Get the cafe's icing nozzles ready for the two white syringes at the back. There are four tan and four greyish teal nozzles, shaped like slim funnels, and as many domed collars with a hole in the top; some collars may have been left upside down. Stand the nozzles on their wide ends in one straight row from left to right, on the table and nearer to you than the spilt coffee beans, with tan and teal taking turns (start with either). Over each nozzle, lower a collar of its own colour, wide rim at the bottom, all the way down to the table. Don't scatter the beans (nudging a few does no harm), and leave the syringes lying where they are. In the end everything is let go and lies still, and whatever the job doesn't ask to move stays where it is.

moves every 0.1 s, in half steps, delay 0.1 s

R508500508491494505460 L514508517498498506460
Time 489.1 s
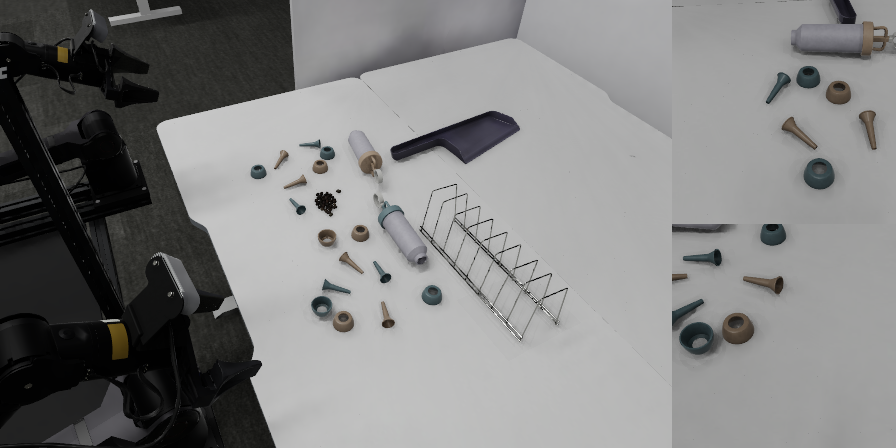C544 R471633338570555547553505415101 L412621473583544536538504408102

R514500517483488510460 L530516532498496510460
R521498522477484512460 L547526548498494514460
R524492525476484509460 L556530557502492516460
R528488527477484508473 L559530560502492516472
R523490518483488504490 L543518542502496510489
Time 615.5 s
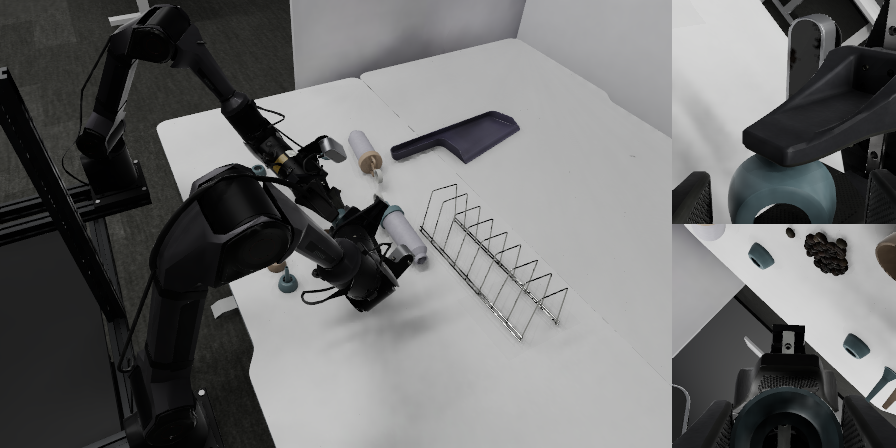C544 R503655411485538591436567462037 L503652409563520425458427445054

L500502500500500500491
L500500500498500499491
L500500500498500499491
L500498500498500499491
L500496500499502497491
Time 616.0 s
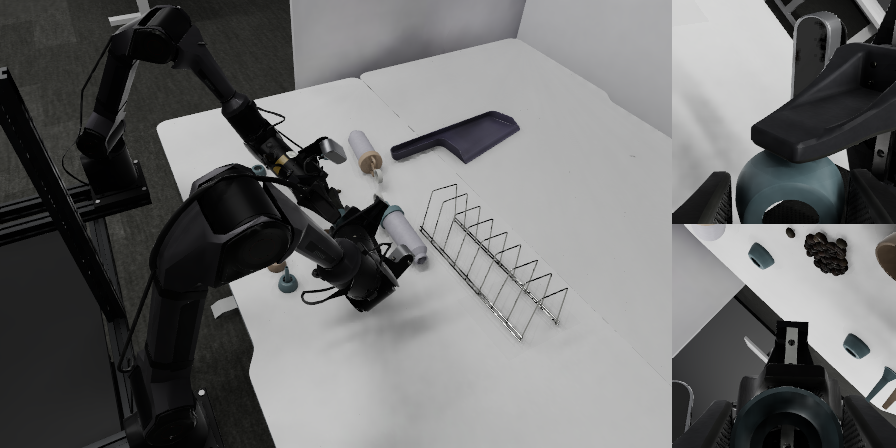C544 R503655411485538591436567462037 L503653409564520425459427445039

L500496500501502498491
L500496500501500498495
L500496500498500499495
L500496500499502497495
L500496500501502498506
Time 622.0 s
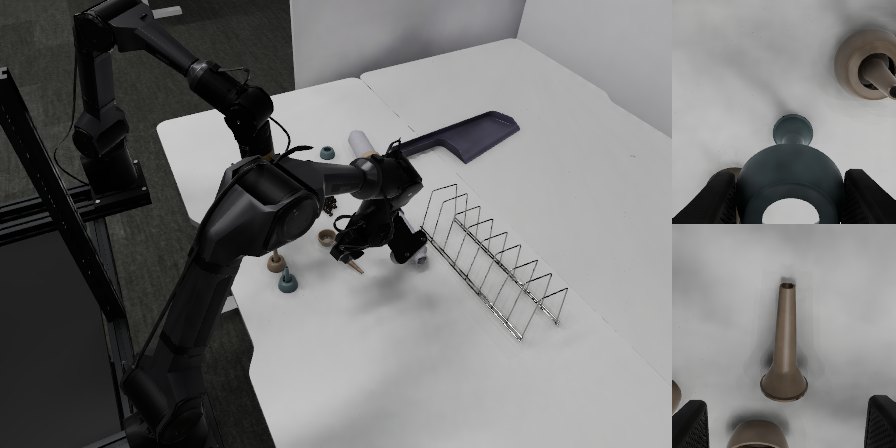C544 R508674410474594523433500426054 L470665424503600499458501409037

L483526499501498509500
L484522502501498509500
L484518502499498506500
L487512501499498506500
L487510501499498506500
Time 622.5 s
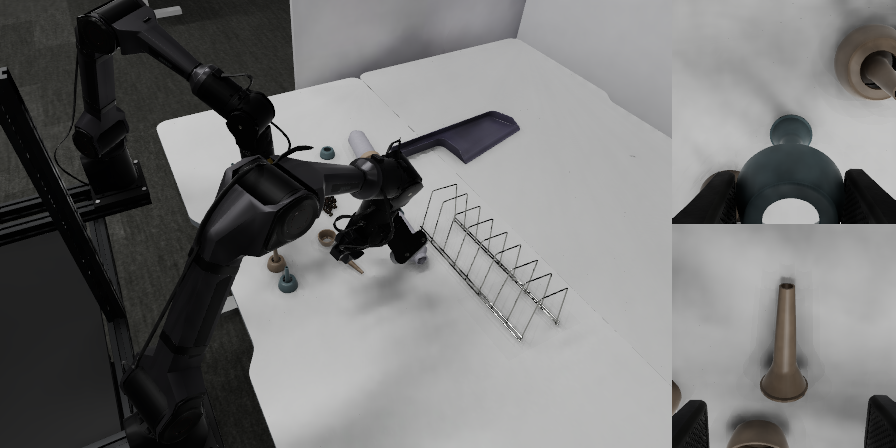C544 R508674410474594523433500426054 L469668424502600500458500409037

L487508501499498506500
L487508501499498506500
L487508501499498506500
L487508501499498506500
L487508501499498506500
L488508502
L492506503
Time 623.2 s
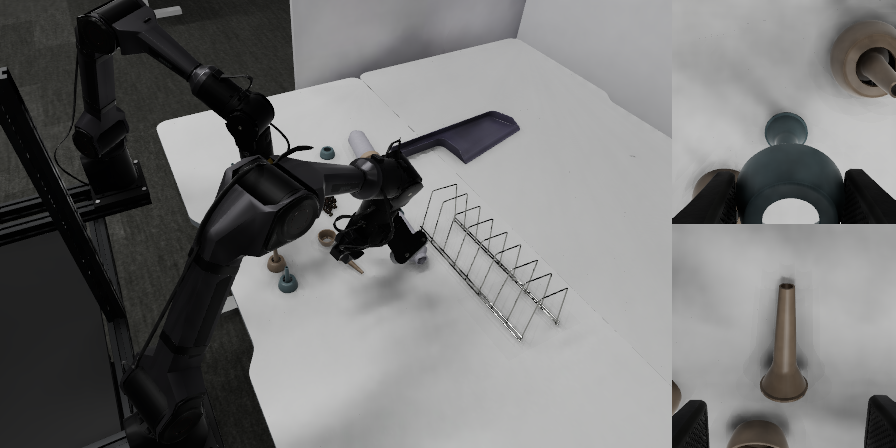C544 R508674410474594523433500426054 L468668424501600499458499409037

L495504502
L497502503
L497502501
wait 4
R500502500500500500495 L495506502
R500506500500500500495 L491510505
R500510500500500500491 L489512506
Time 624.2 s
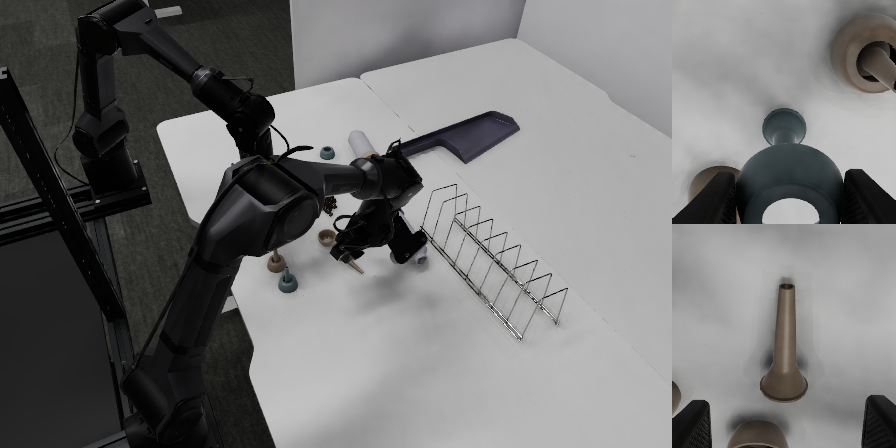C544 R508674410474594523433500426052 L468669424500600499459499409037

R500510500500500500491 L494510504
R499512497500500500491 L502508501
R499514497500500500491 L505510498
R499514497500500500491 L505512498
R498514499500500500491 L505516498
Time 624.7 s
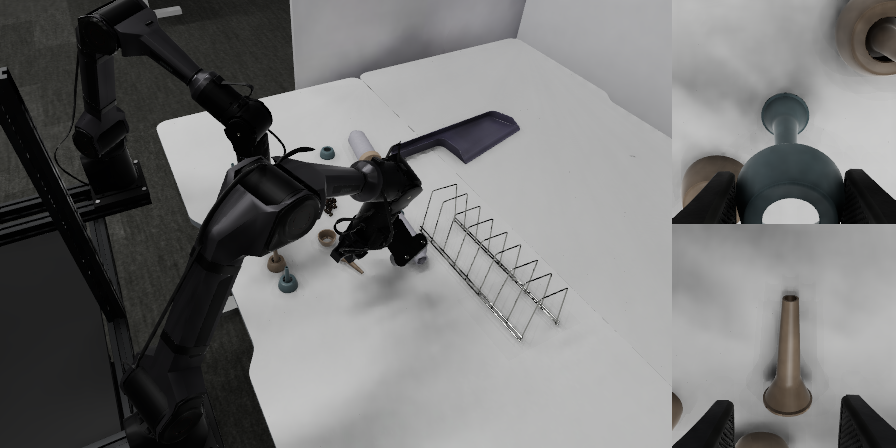C544 R509675411475594523432500427036 L465672425498600500459499409037

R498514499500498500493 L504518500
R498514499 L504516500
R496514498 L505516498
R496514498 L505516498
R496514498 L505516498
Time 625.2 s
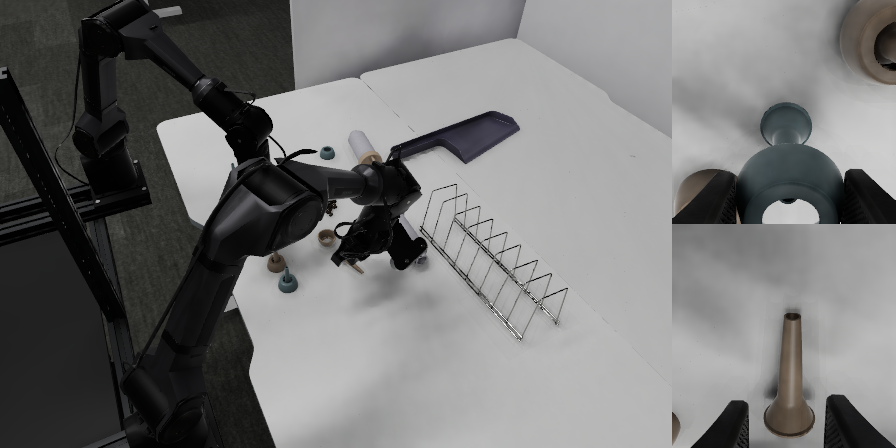C544 R509678411476594523432500427026 L465675425498600500459499409037

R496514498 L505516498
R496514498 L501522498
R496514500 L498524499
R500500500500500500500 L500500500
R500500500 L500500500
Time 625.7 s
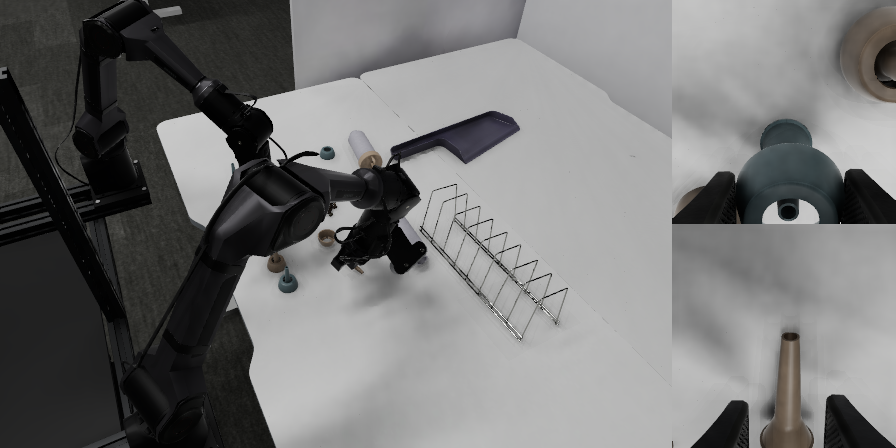C544 R509680410476594523432500426026 L467676425500600499459499409037

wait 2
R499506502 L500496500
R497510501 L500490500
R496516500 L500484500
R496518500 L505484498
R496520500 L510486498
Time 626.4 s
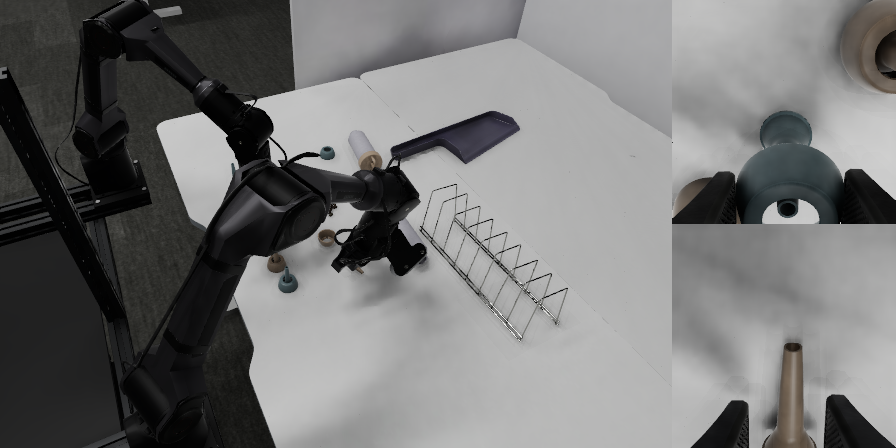C544 R509682410476595523432500427026 L466676425498600499459499409037

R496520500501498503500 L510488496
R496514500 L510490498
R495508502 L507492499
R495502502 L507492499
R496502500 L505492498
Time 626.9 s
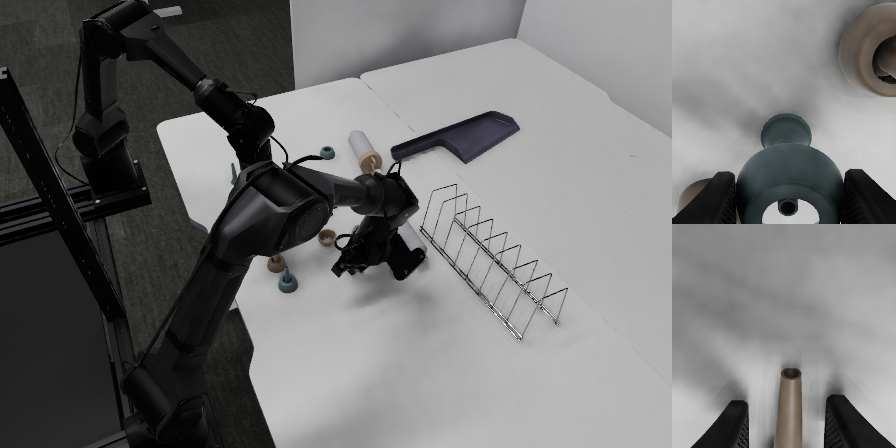C544 R509685410476594522432500426026 L467675425499600499459499409037

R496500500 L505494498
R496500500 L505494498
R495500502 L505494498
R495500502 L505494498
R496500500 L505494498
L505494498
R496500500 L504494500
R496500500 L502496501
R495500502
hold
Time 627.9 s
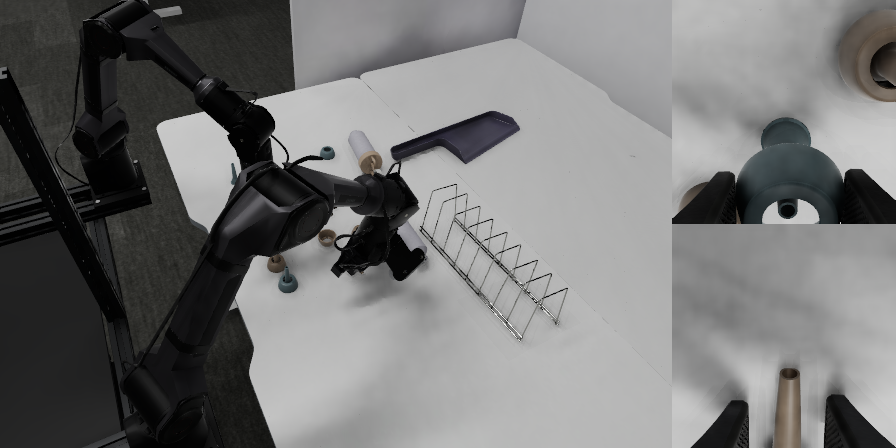C544 R509685410476594522433500426026 L467674425499600499459499409037

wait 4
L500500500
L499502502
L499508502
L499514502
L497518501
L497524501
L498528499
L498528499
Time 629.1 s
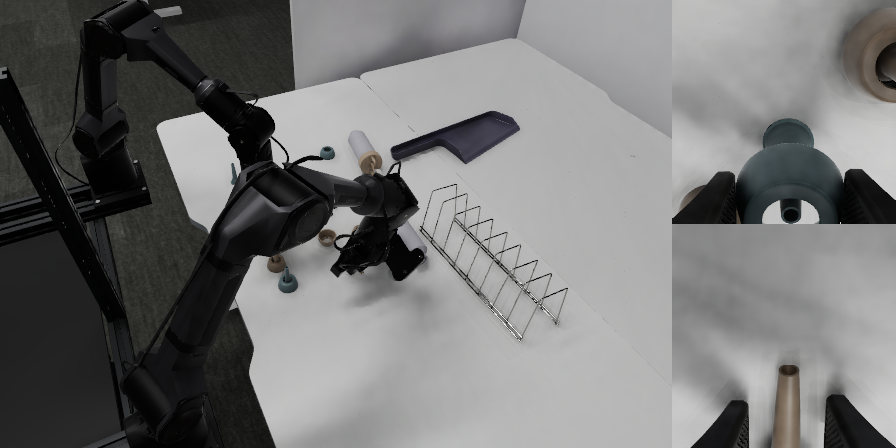C544 R508685410475594523433500426026 L467675425499600499459499409037

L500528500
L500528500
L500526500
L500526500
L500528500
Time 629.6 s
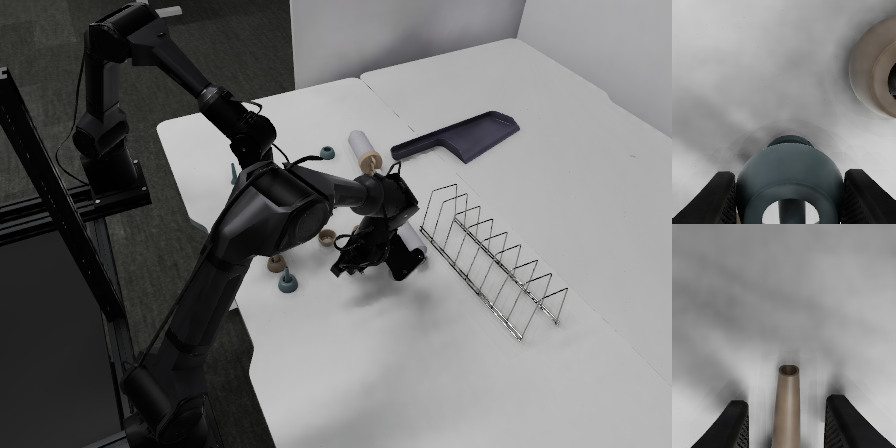C544 R508685410475594523433500426026 L467679425499600499459499409037

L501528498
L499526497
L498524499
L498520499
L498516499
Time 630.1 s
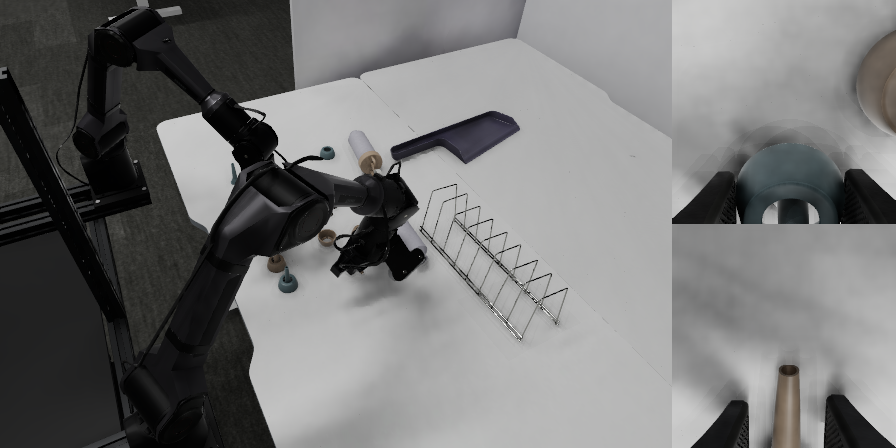C544 R508685410475594523433500426026 L468683425499600499458499409037

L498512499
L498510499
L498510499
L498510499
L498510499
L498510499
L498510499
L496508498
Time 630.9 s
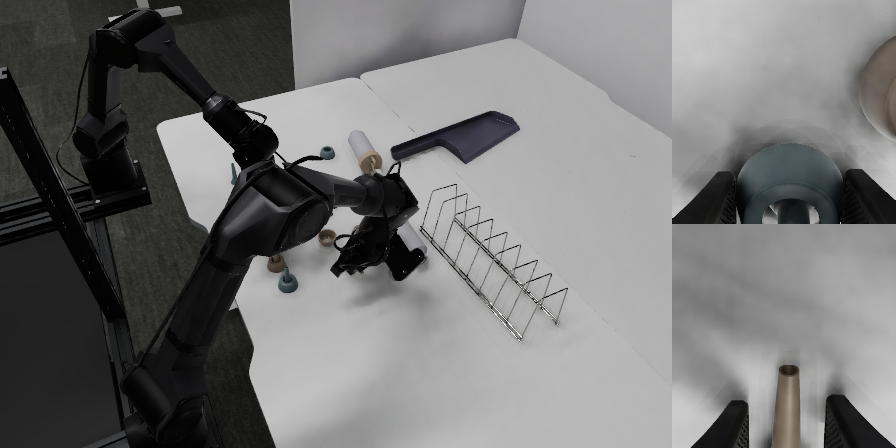C544 R508685410475594523433500426026 L468684425499600499458499409037

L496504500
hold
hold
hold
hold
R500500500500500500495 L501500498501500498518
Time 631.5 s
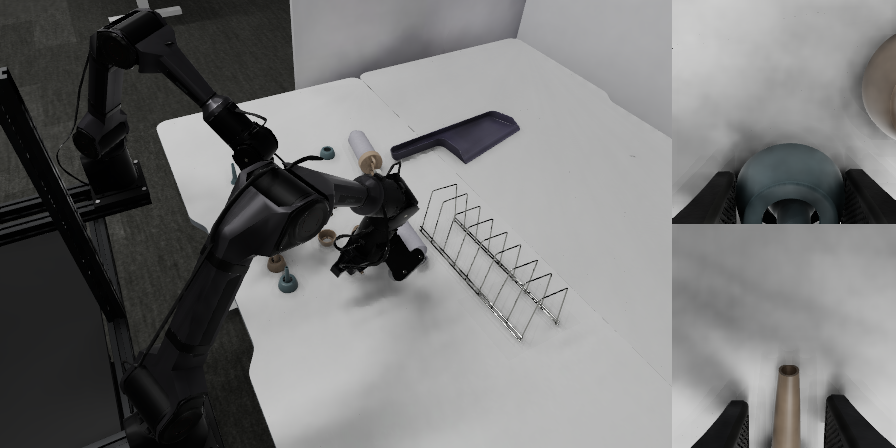C544 R508685410475594523432500426026 L467684425499600499459499409037

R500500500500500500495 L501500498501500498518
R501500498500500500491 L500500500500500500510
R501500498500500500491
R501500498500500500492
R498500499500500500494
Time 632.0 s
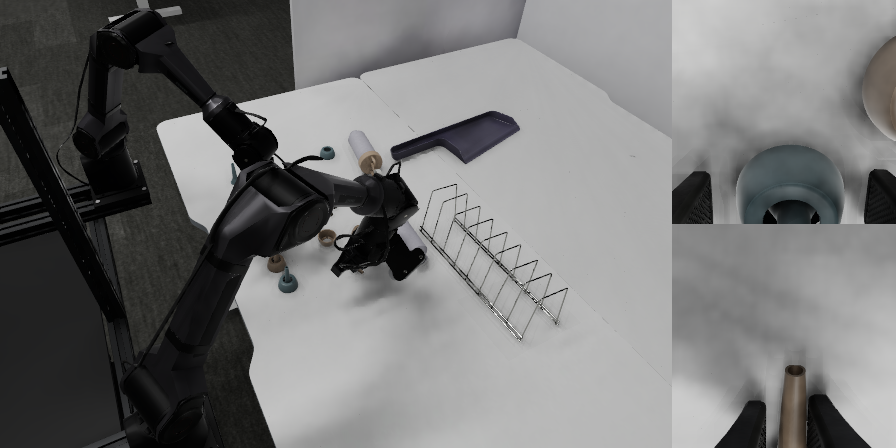C544 R509685411476594524432501426013 L467685425499600499459499409054

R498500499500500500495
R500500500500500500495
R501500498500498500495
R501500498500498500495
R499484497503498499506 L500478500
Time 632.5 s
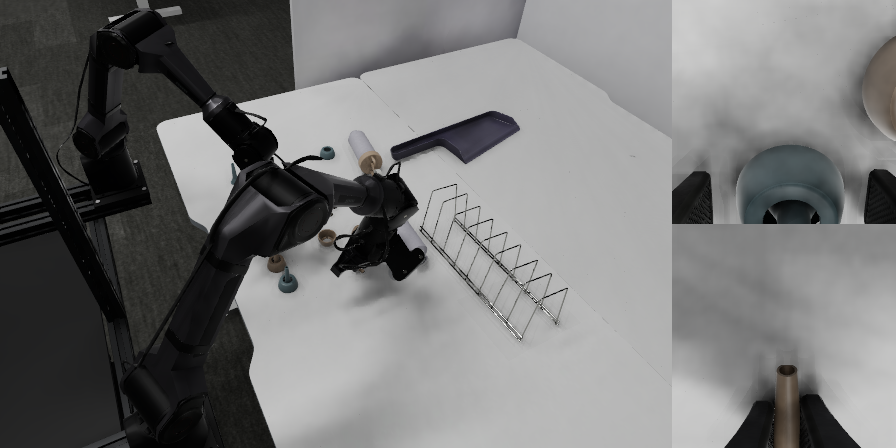C544 R509685411476594524432501426009 L467685425499600499459499409054

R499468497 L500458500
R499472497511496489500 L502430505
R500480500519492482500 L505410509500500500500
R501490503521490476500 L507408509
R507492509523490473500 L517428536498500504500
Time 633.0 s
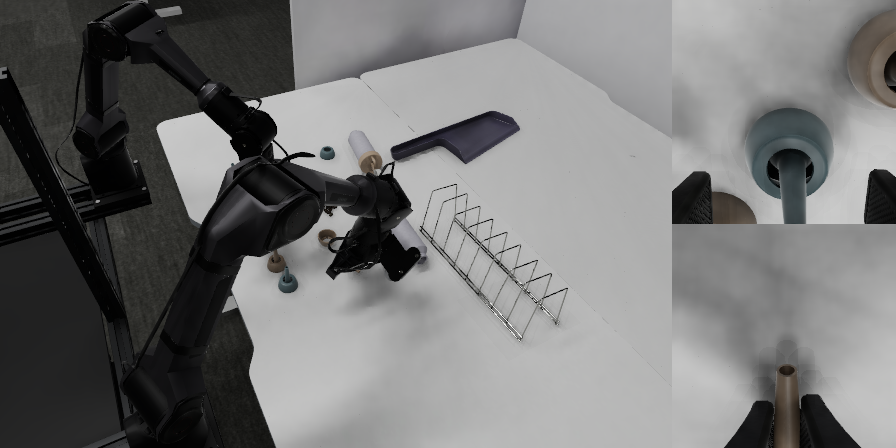C544 R506683409478594527435507424009 L467675425498600499459498409054

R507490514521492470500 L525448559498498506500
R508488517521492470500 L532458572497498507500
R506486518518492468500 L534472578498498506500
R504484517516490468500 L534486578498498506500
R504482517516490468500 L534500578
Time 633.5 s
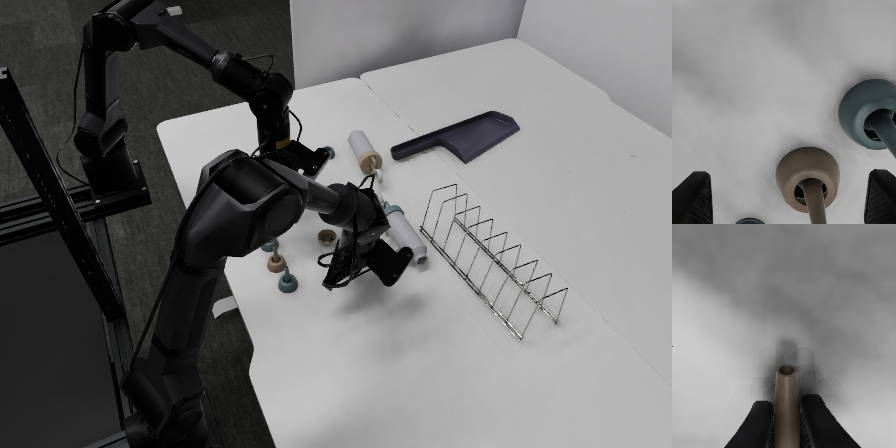C544 R506684409492593536442525423009 L472666436495600498460496408054

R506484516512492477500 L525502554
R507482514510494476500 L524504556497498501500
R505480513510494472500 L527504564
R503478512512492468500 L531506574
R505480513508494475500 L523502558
